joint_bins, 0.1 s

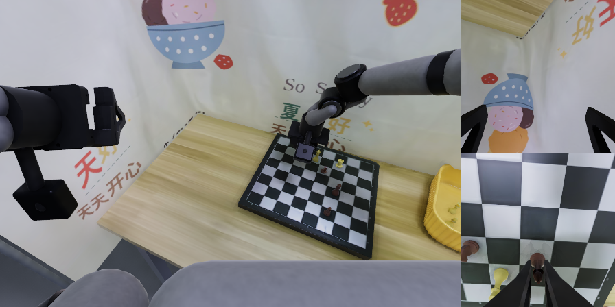R joints 53 166 61 -92 19 -34 -51, 530 -152 59, 0 0 -100, 37 93 0, 12. L joints 52 70 126 -141 6 -67 -68, 322 263 343, 78 0 -62, -4 100 -4, 89. Torso joints 560. Base. Camera 61 60 542, 70 0 -71, 0 -100 0

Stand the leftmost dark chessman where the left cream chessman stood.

130 129 128 130 128 128 129 0 128 128 128 128 128 128 128 252 128 128 128 128
